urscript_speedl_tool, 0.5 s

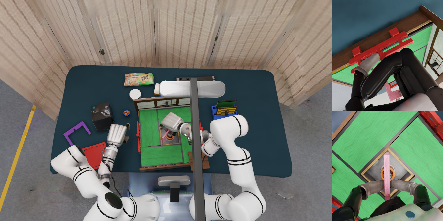R 23 1070 345, -8 99 -10, -78 0 63, 7, tips 14 97 111, 5 110 146, -8 77 94, -25 82 77, -43 75 77. L -193 1097 344, 55 79 25, 15 -39 91, 31, tips 20 94 119, 44 121 142, 34 76 79, 51 74 70, 61 80 51. Camera 1238, 1 92 40, 100 -1 0

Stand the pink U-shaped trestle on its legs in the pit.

speedl(in_tool([-0.004, 0.001, 0.023, 0.03, 0.01, 0.02]), a=5) # right
rq_move(255) # right
set_thumb([0.000, 0.000, 0.000]) # right
set_index([0.000, 0.000, 0.000]) # right
set_middle([0.000, 0.000, 0.000]) # right
set_ring([0.000, 0.000, 0.000]) # right
set_little([0.000, 0.000, 0.000]) # right
speedl(in_tool([0.000, 0.000, 0.000, 0.00, 0.00, 0.00]), a=5) # left
rq_move(158) # left
set_thumb([0.000, 0.000, 0.000]) # left
set_index([0.000, 0.000, 0.000]) # left
set_middle([0.000, 0.000, 0.000]) # left
set_ring([0.000, 0.000, 0.000]) # left
set_little([0.000, 0.000, 0.000]) # left
